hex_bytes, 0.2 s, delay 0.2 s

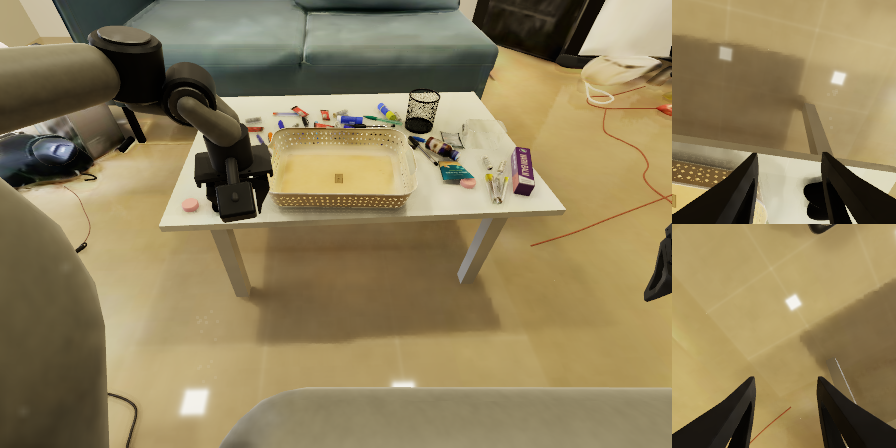R 424 364 219, -1 100 0, -87 0 50, 39. L -141 363 381, -1 100 0, -97 -1 -26, 39. Base. Camera 521, 1 72 69, 100 -1 0

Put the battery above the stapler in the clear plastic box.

8008008008008008008F38008008008008008008DD87D7F8800
